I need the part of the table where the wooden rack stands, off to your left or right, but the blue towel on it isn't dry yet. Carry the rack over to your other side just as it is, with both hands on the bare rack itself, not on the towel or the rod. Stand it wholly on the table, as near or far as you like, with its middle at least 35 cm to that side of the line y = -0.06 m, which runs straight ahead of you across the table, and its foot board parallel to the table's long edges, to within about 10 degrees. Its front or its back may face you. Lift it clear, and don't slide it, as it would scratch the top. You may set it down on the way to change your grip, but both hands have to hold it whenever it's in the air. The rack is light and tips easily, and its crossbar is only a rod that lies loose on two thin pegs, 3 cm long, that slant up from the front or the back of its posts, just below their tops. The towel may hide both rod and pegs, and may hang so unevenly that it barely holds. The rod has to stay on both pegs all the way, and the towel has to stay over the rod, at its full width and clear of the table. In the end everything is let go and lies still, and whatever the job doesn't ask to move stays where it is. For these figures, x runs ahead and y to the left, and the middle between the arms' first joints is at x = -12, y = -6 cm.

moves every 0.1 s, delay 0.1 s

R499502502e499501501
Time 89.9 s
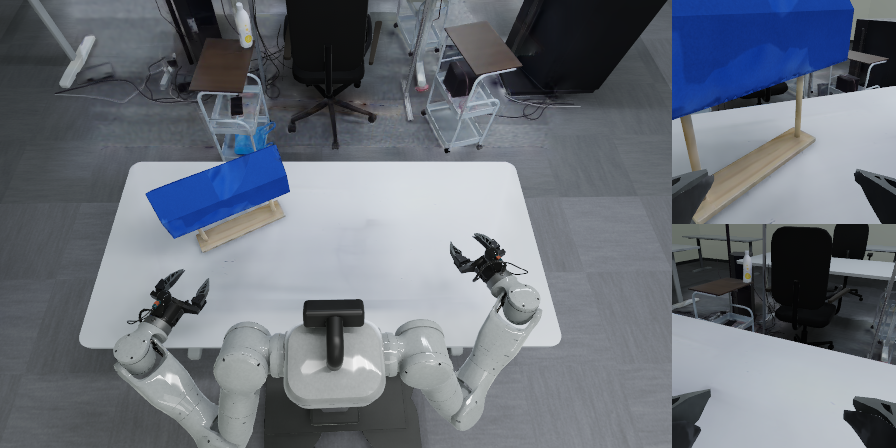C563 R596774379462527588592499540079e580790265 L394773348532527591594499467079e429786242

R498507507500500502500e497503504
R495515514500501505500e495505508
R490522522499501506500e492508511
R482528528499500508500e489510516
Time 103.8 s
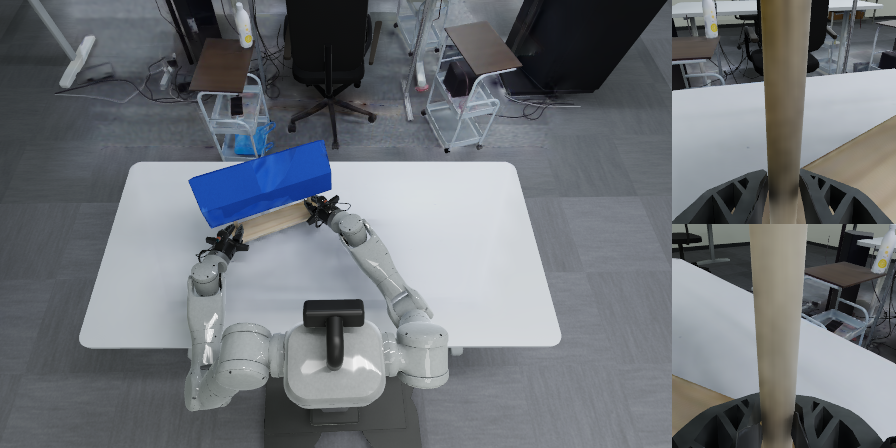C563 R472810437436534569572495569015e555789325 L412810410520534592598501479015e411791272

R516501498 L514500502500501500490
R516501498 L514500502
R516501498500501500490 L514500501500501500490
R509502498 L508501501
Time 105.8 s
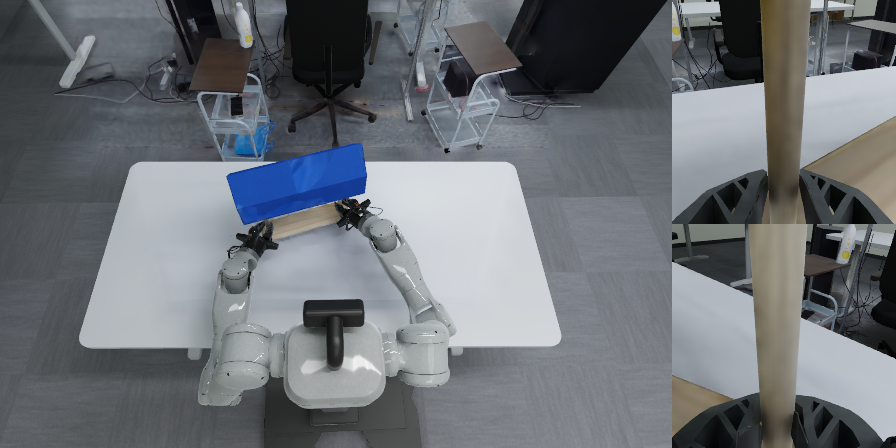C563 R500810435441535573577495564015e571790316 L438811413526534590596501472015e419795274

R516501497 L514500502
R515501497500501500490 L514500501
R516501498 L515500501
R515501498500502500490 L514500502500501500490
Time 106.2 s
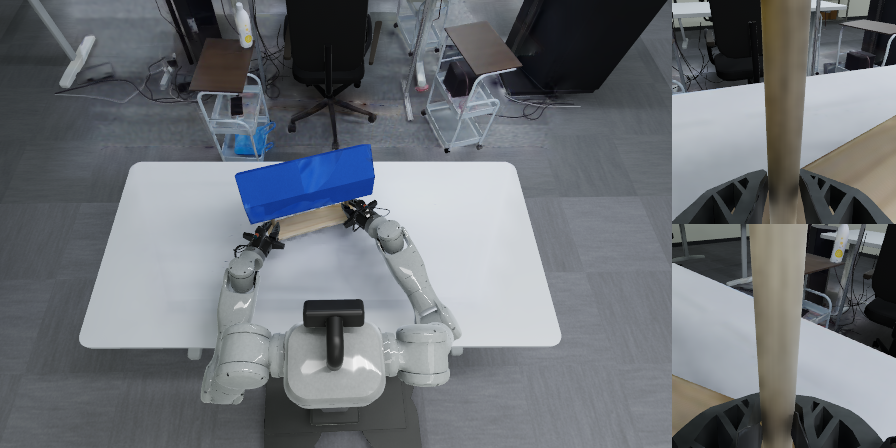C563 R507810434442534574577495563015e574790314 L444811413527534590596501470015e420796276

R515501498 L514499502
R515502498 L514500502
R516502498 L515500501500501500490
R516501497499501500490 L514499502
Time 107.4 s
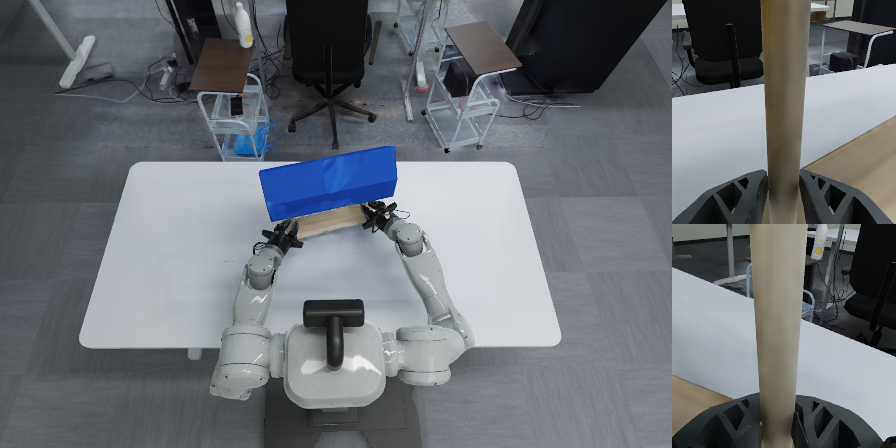C563 R524810433445534576580495560015e582788308 L461810415532534589594501466015e426799279

R516502498 L515501502500501500490
R516502497 L515501502
R515501497499501500490 L514500502500501500490
R515502498 L514500502
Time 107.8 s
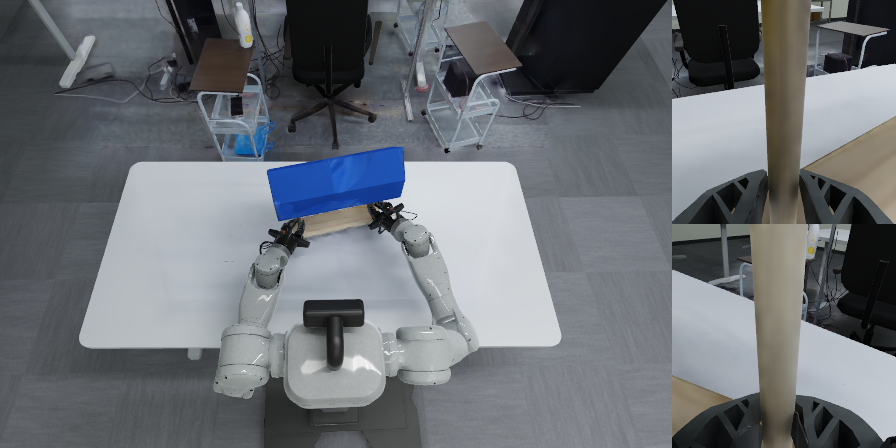C563 R530810433447534577581494558015e585787307 L466810415533534588594501465015e428799281

R515502498499501500490 L514500502499501500490
R515502497 L514501501
R515502497500502500490 L514501501500501500490
R516502497 L515501502500502500490
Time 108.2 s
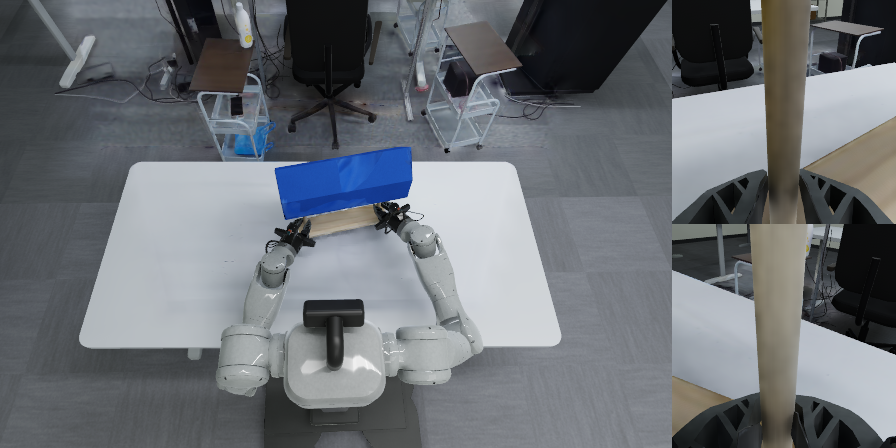C563 R536810432448534578582495557015e587786305 L472810416534534587593501463015e430800283

R516502497 L515500502
R516501498 L515500502
R516502498499501500490 L515501501
R516502497 L514501501500501501490
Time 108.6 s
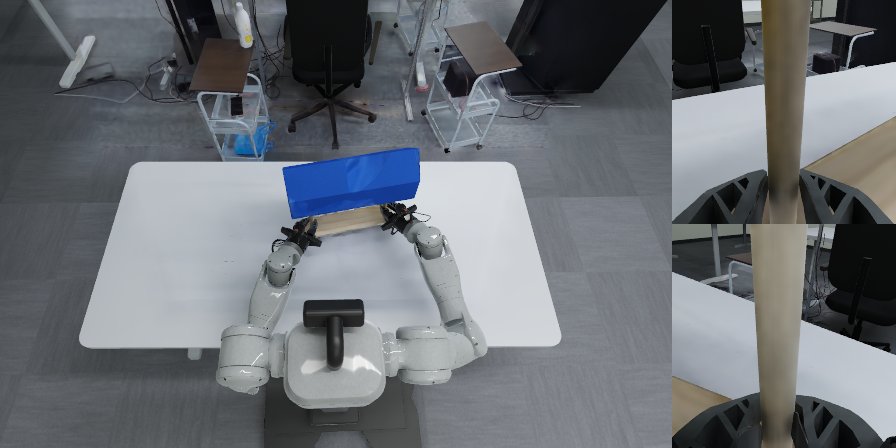C563 R542810432449534579583495556015e589785303 L478810416535534587593500462015e433800284

R516502497500502500490 L514500502
R516502498 L515501502500501500490
R516502498 L515501502
R516501498499501500490 L515500502500502500490
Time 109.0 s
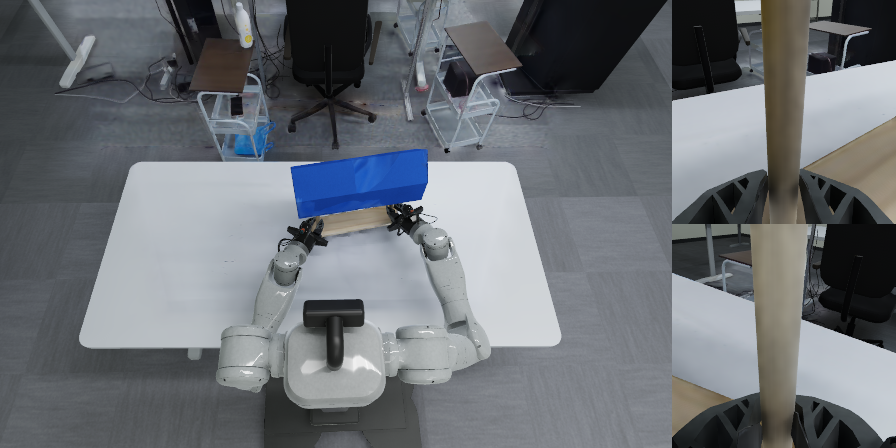C563 R548810431450534580584495555015e591784302 L484810417537534587592501461015e435801286

R516501498 L515500502
R516502497499502500490 L514501501
R516502497 L515501501
R516502497 L515501501499501500490
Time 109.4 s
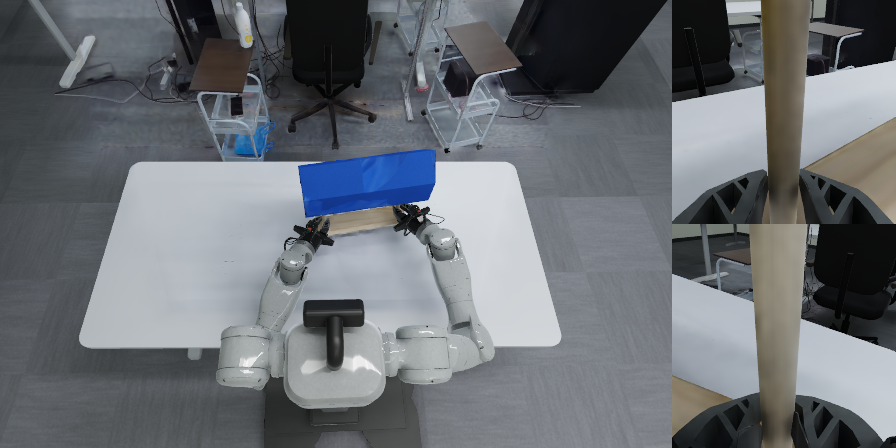C563 R554810431452535580585495553015e593783301 L490810417538534586591501459015e437801288

R516501498 L515500502
R516501498500501500490 L515500502500501501490
R516502498 L515500502500502501490
R515502497500502500490 L515501501
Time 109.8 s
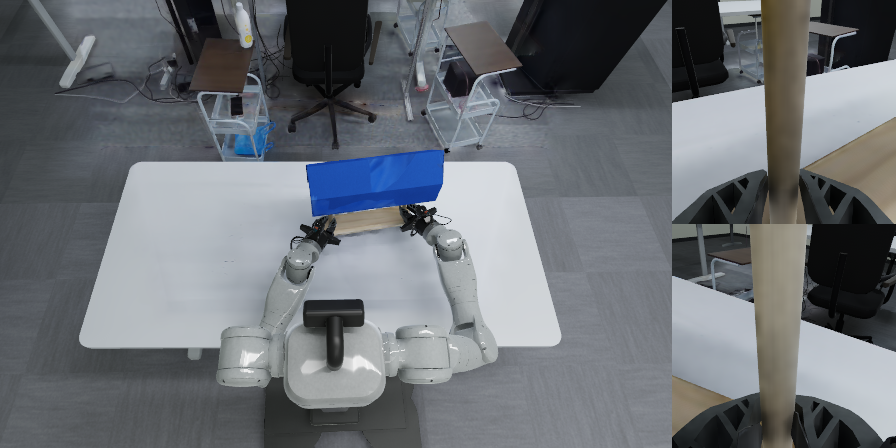C563 R560810431452534581585495552015e595782300 L495810418539534585591501458015e440801290

R516502497 L515501501
R516501498 L516501501
R516501498499501500490 L515500501500501500490
R516501497 L515500502
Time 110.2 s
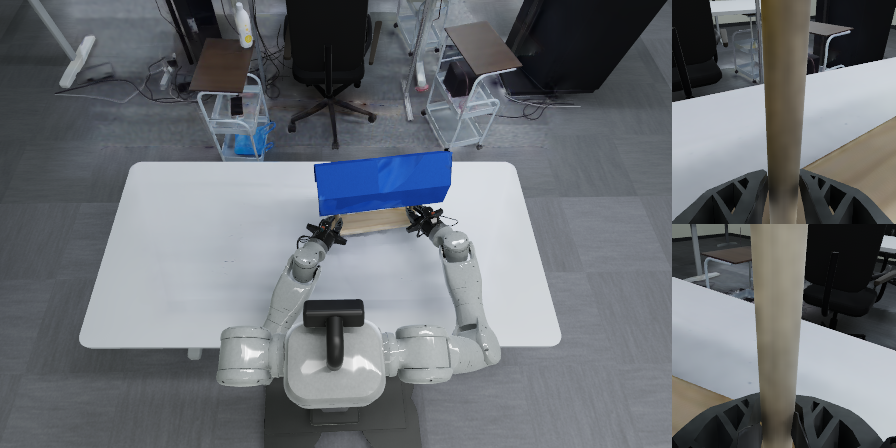C563 R566810430454534582586495551015e596781299 L501810418540534585590501457015e443801292

R516502497499502500490 L515500502500502500490
R516502498 L515500502
R515502498 L514500502
R517501498500501500490 L516500501
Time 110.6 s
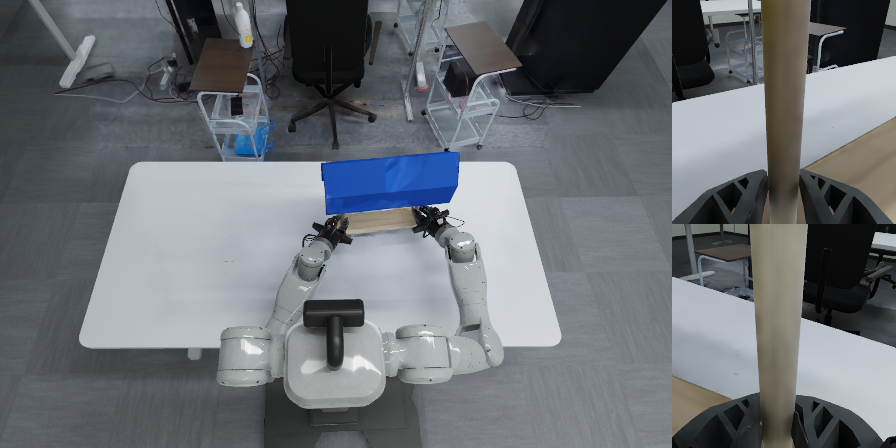C563 R571810430455534582587495549015e597780298 L506810419542535584589501455015e445801293

R516500498 L516499501500501500490
R516501497500502500490 L516500502
R516501497 L515500502500502500490
R516502497 L516500501
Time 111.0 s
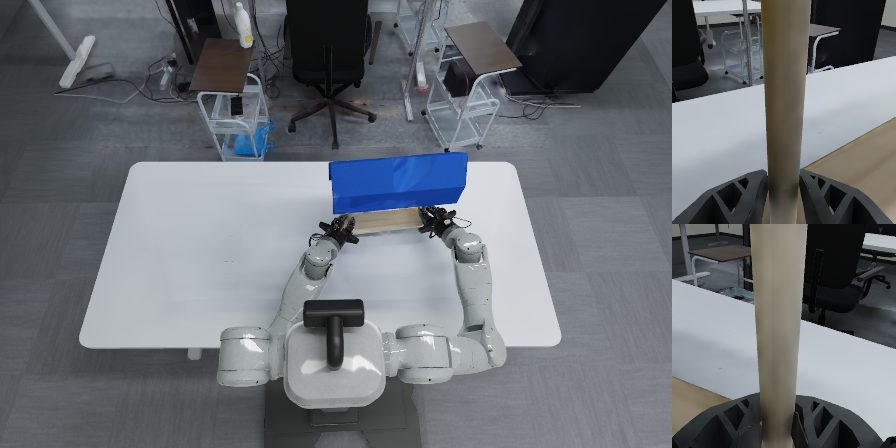C563 R577810429456534583588495548015e598779298 L512811420543535583589501454015e449801295

R517501498499501500490 L516499501
R516501498 L516499501501501500490
R516500498500502500490 L515499502
R516500498 L515499502500502500490
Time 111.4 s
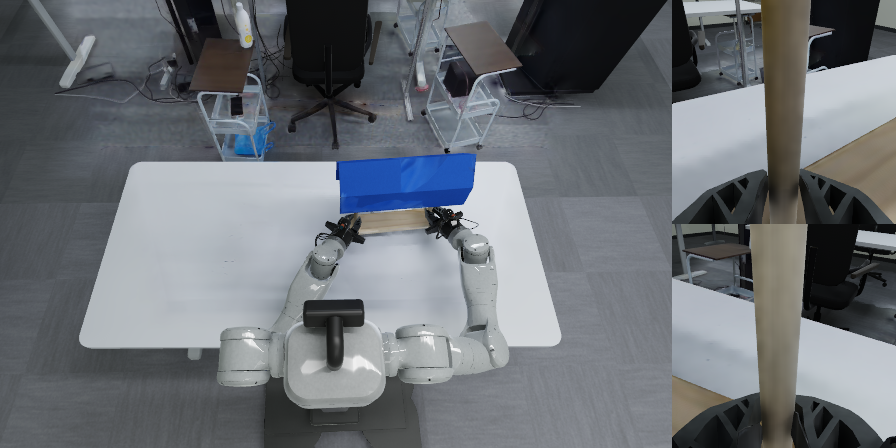C563 R583810429458534584588495547015e600777297 L518811420544534583588501453015e452801297

R516501498 L516499501
R517501498499501500490 L516499501
R517500498500502499490 L517499501
R517499498 L516499502500501501490
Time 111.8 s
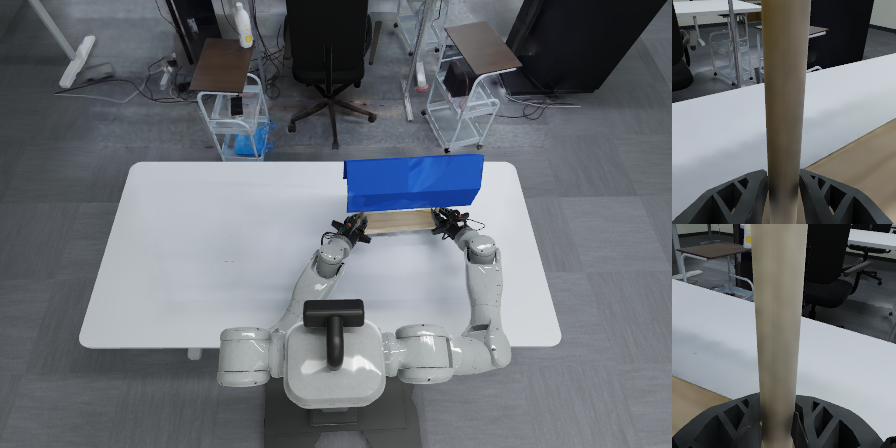C563 R589810428459534585589495545015e601776297 L524811421545534582588500452015e454800299

R516501498 L515499501500502501490
R516502498499501500490 L515499501
R516500498 L516499502
R517499498500502500490 L516499502501501500490
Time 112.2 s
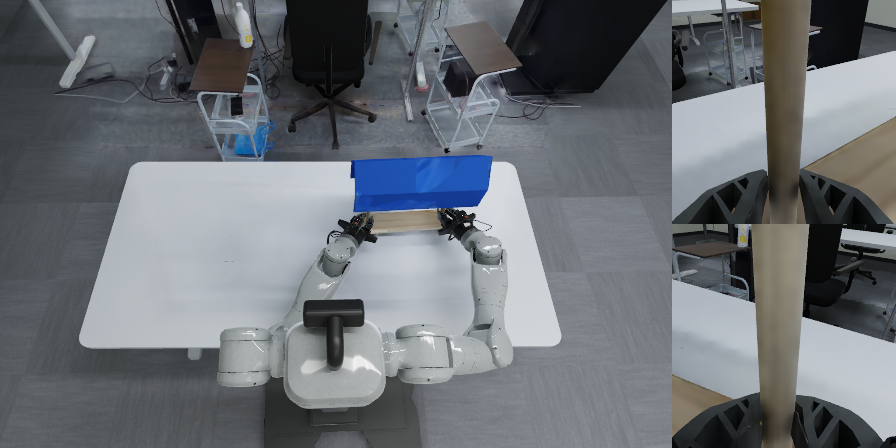C563 R595811428460534585589495544015e601775298 L530811421546535581587501450015e458799301

R517500498 L516498502
R516501498 L516499501500502500490
R516499498499502500490 L516498502
R516499499 L515498502
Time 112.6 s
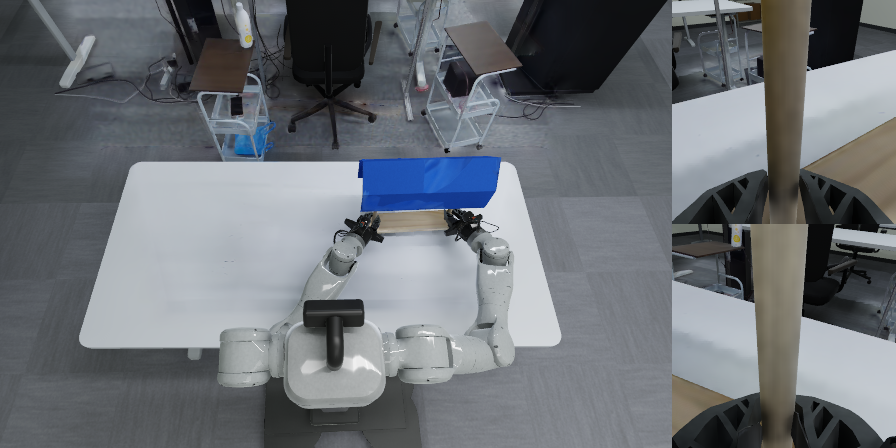C563 R601810427461534586590495543015e602774298 L535811422548535581586501449015e461798303

R516500498 L516499501
R516501498500501500490 L516500501501502500490
R516501498 L516499502e503496510
R516501498500502500490 L516499502
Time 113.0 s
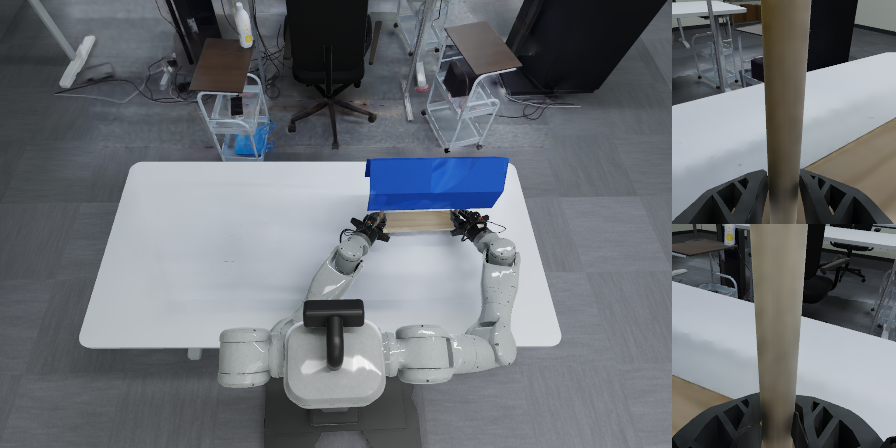C563 R607811427462534586591495542015e603773299 L541811422549534580585500447015e464797305

R516501498 L516499501
R512501499 L511499501500501500490
R512502499 L512500501
R514503499500501500490 L513502501500501500490
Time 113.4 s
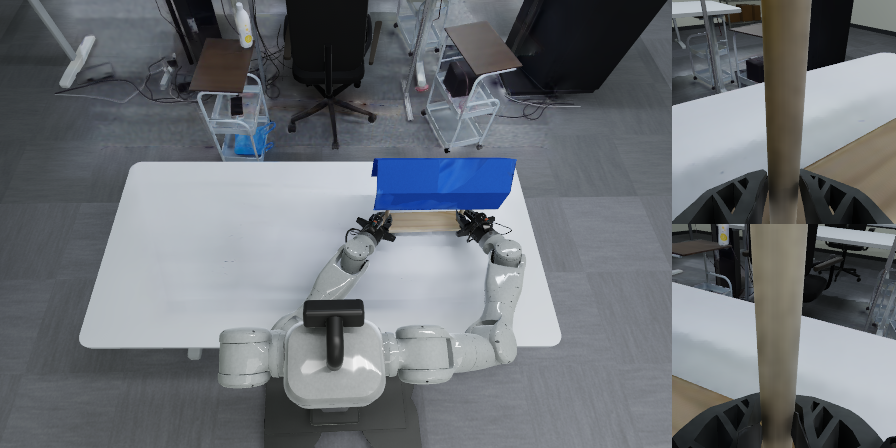C563 R612811427463534587591495541015e603772301 L546811423550534579585500447015e465795308

R515504498 L515503501e502496511
R514504498499502500490 L513503501501501501490e500495512
R509503499 L509501501
R508504499 L507503501
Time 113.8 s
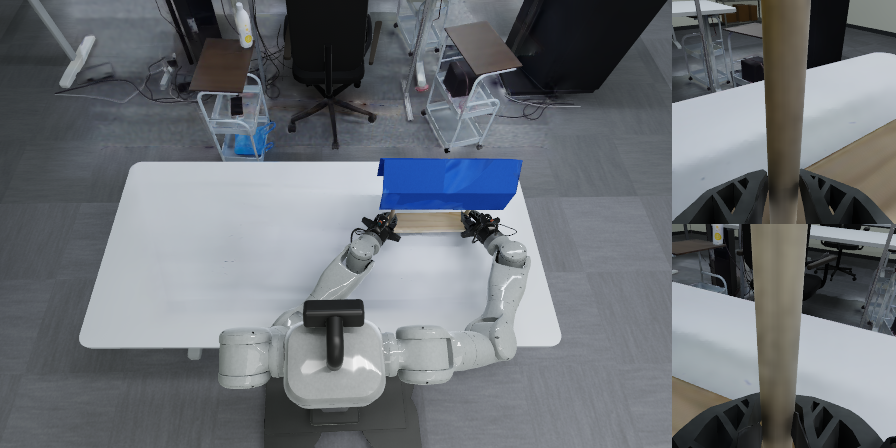C563 R616813426465534587592495539015e603772302 L550813423551534579584501446015e466794311

R509505499 L508504501500501500490
R508506499 L508505501
R508505499 L507505501
R506503499 L505503500e497497508
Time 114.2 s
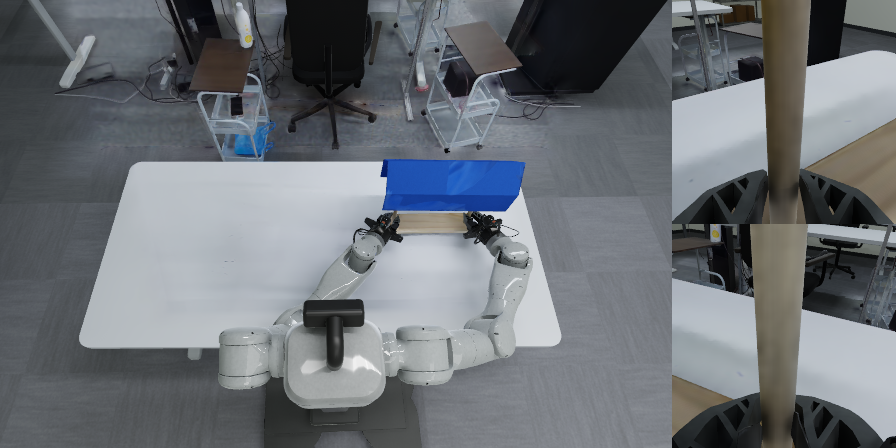C563 R619815426465534587592495539015e603772304 L553815423552534579583501445015e467793312

R504504499 L503503500e495498508
R503506499 L503503501
R503506499500501500490 L503505501
R503505499 L502505501
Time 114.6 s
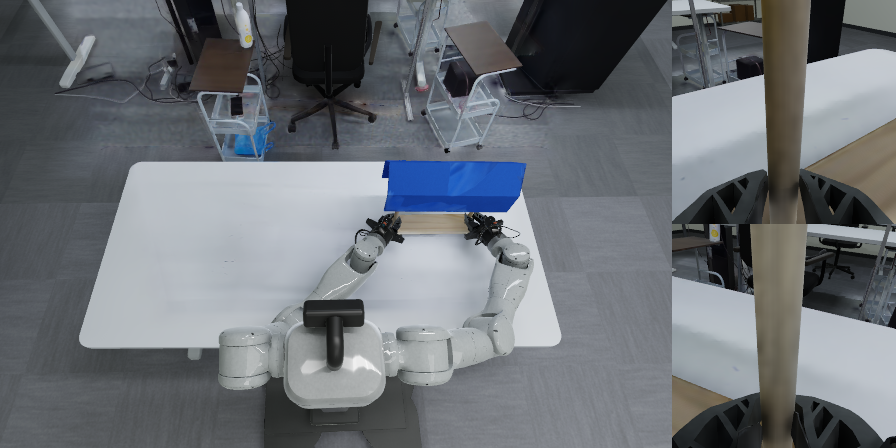C563 R620816426465534587592495539015e602772305 L554816423552534579583500445015e467792314

R503505499 L502504501
R502505499 L502504500
R502505499 L501503500e496498506
R502505499 L501503501e495498507
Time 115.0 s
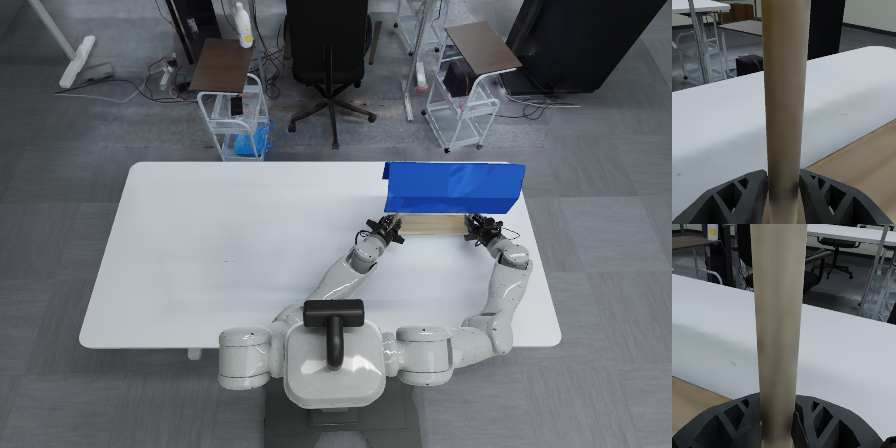C563 R621818426465534588592495538015e602772306 L555818423552534578584500445015e467792314

R501505500 L501503501
R501505500 L500503501
R501504499 L500503501
R501504499 L501503500
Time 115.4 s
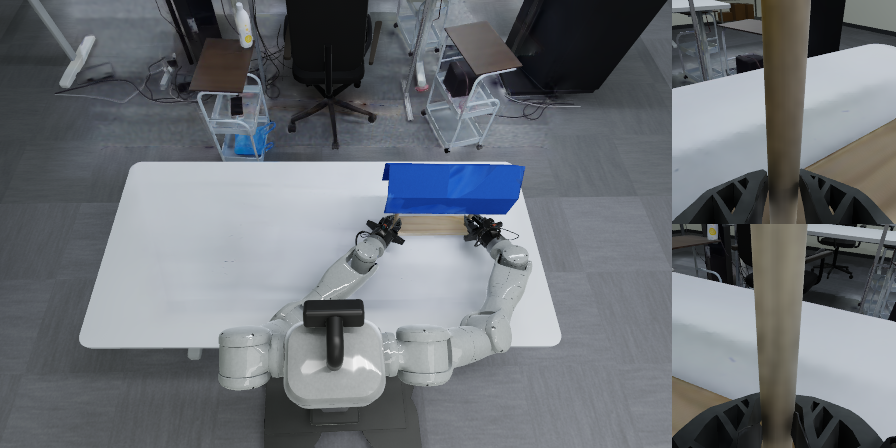C563 R620819426465534588592495538015e601772307 L555820424552534579584500445015e466792315

R501505499 L500503500
R501505499 L500504500
R501505499 L501504501
R501505499 L501504500e496498506
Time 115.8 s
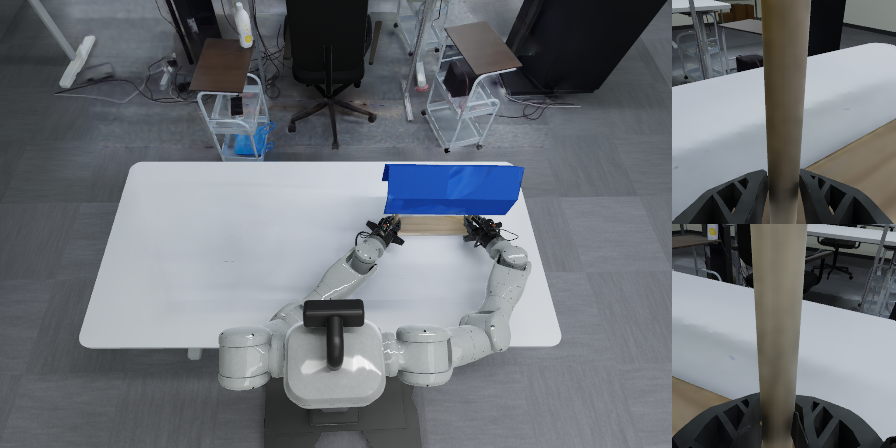C563 R620820426465533588592495538015e601772308 L555821424552534579584501445015e465792316

R501504498 L500503500e495499506
R501504498 L500502499
R501505498 L500502499
R500504498 L500503500
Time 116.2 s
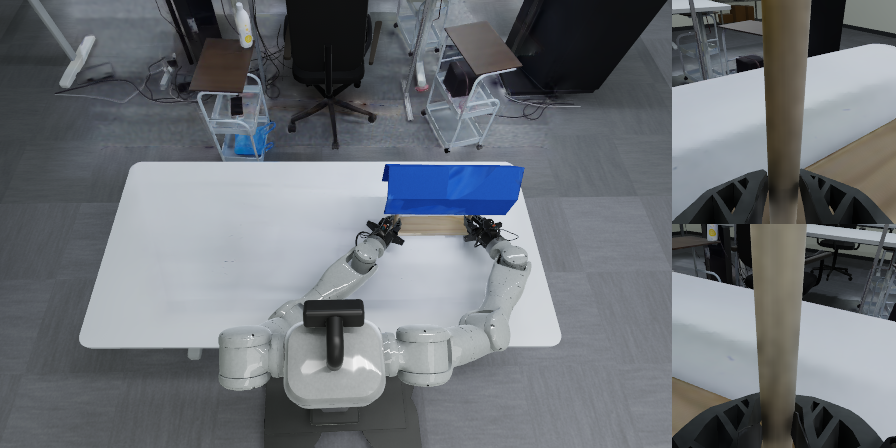C563 R621820426465533588592495538015e600772308 L555821424552533579584500445015e465791317

R500504498 L500502500
R501504498 L500502499
R501504498 L500502499
R500503498
R500503499
R500503499
R500502499
R500502499
R500502499
R500502499
R500502499
R500502499
R500502499
R500502499
R500502499
R500502499499500500535 L500501500500501500534
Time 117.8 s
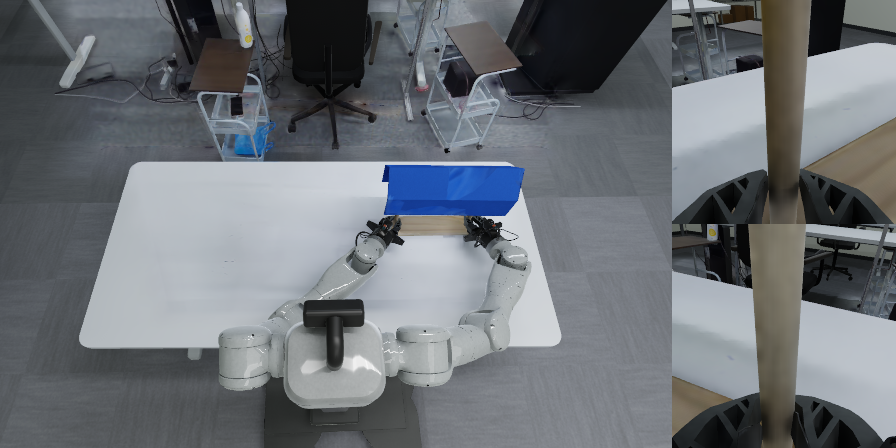C563 R621820426465533588592495538015e600772308 L555821424552534579583501445015e464791317

R500502499499500500535 L500501500500501500534
R500498501501500500526 L500499501500500500526
R500494503502500500507 L501497501500500499507
R500495502 L501497501
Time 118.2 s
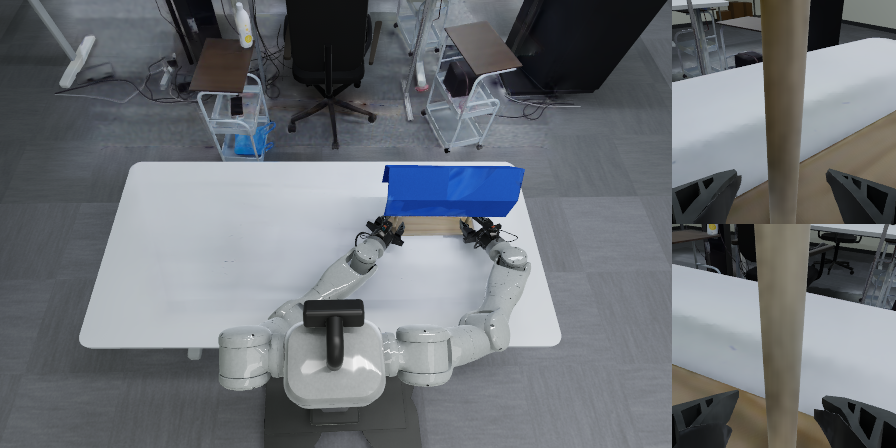C563 R621822425465535587592495538048e600773308 L555822423552535578583501444048e464791317

R500496502 L500497501
R500497501 L500498501
R503498495 L497497496
R504497489 L493497491
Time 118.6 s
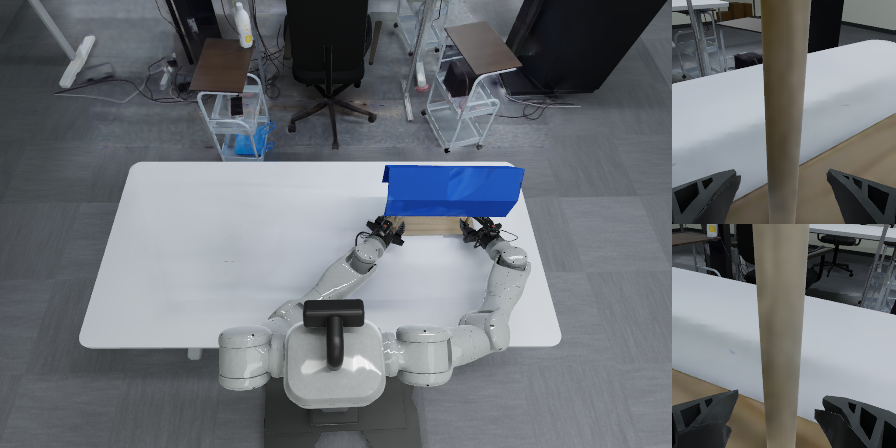C563 R621821425465534588592495538048e601773307 L555820423552534578583501444048e463792316

R506499485 L491500487
R506500485 L491501486
R505500486 L493500487
R504500487 L493500488
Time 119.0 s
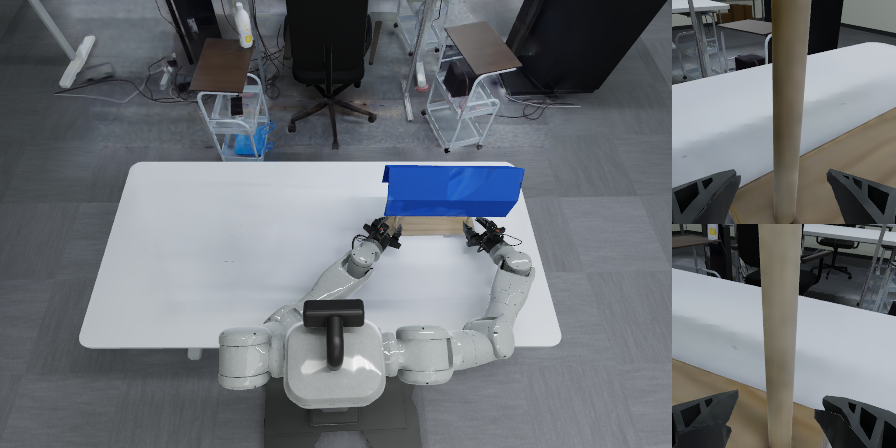C563 R623820421466533588592495538048e602772303 L552820419552534578583500444048e460794313

R504500488 L494500489
R503500492 L496501493
R502499493 L497500494
R502498493 L495499493
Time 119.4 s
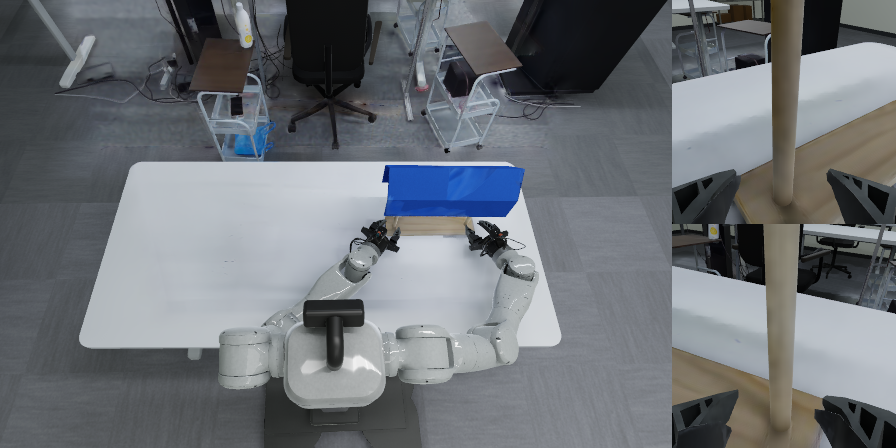C563 R624819417465533588592495538048e604772299 L550819416552534578583500444048e457796310

R503498492 L495499492
R503498492 L496499493
R502498493 L496499494
R502499494 L496500494
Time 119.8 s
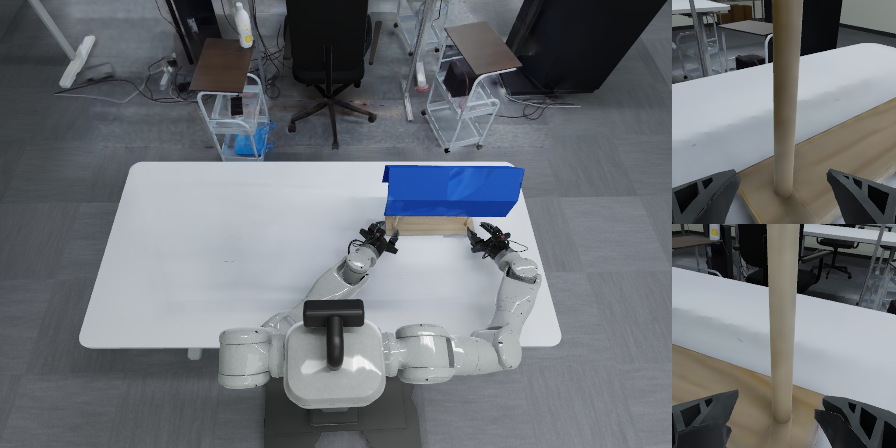C563 R625818414465534588592495538048e605771296 L548817414552534578583500444048e456797308

R502499495 L497500494
R502499495 L498500495
R502499495 L498500495
R501499495 L497501495
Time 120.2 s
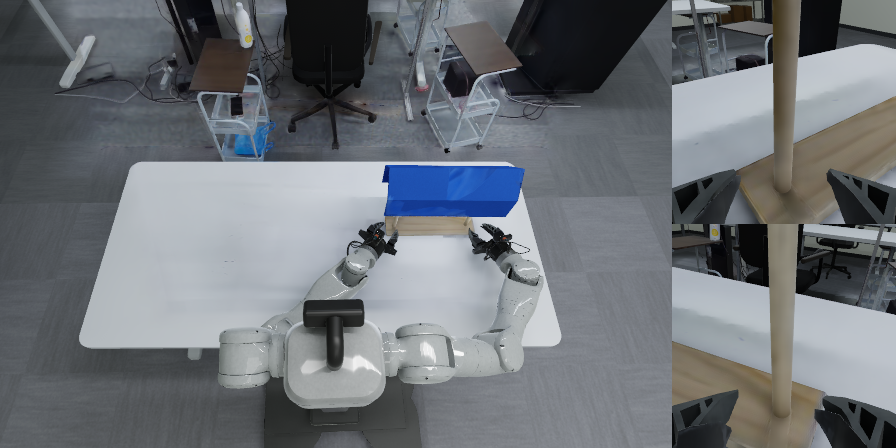C563 R626817413466534588592495538048e606771294 L547817412552534578583500444048e454798307

R501499496 L497501495
R501499496 L497501496
R502499496 L497501496
R502499496 L497501496
